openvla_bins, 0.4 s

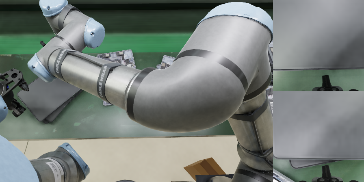R -236 -118 816, -1 42 91, -71 -64 29, 0. L -441 71 730, 0 41 91, 71 64 -28, 0. Camera 747, 1 -41 -91

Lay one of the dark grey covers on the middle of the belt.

127 130 130 128 128 128 0 129 128 131 128 128 128 1
